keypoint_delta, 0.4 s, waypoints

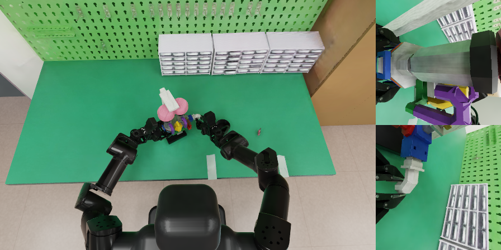R 62 1169 626, -45 44 78, 87 2 49, 21. L -101 1119 544, 77 43 47, 48 8 -87, 56. Camera 1248, 0 89 45, 100 0 0

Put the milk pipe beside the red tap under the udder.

R488497494511500504490500493 L500500500494499511506501489
